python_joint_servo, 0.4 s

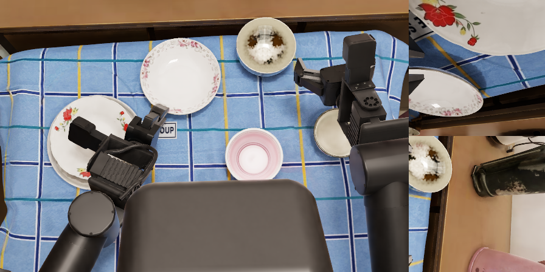R joints 12 -12 1 -122 -11 53 3, 467 -228 155, 81 13 -57, 16 -99 0, 107. L joints 18 17 -23 -103 97 -1 29, 381 103 40, 69 -32 -65, 59 -27 76, 21. Camera 102 12 1084, 22 0 -98, -1 -100 0
right.servo_j([0.214, -0.204, 0.010, -2.138, -0.189, 0.919, 0.048])
right.gripper.move(0.107)
left.servo_j([0.309, 0.304, -0.405, -1.798, 1.699, -0.017, 0.511])
left.gripper.move(0.021)

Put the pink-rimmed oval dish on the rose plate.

right.servo_j([0.213, -0.227, 0.018, -2.135, -0.206, 0.916, 0.035])
left.servo_j([0.237, 0.313, -0.465, -1.723, 1.728, -0.057, 0.485])
left.gripper.move(0.019)
